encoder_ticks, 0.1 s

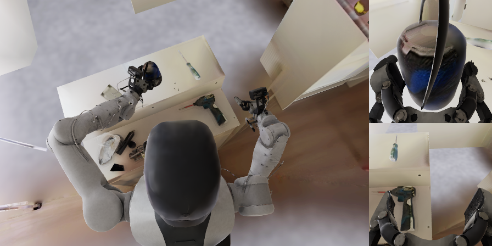R joints -87 -76 121 -128 -48 -25 61, 454 -344 270, 93 25 -27, 26 -97 -2, 120. L joints 164 58 -130 -83 -20 3 40, 626 112 231, 80 -59 -10, -59 -81 0, 97. Camera 43 -19 1200, 29 -2 -96, -8 -100 -1
1062,1183,3429,591,1499,1761,2744,120,3916,2705,566,1100,1824,2087,2501,97

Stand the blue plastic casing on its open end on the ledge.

1062,1183,3429,591,1499,1761,2744,120,3917,2725,590,1111,1804,2079,2522,60
